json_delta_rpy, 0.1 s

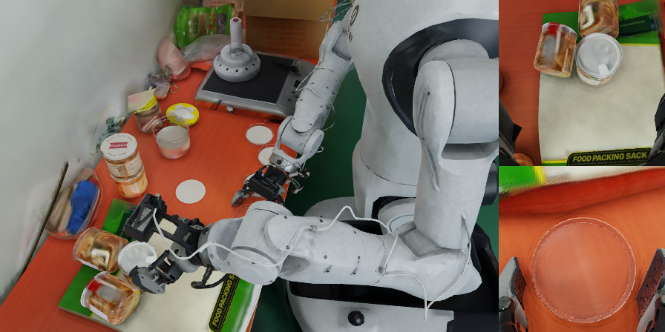R 307 122 16, 46 68 -57, 87 -49 11, 100. L 454 352 233, 79 -20 -58, -24 -97 0, 120. Camera 250 700 892, 7 -65 -76, -99 -10 0

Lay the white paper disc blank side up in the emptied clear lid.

{"right": {"position": {"x": 12.3, "y": -5.1, "z": 14.7}, "rotation": {"roll": 0.0, "pitch": -0.1, "yaw": -0.2}, "grip": 0.84}}
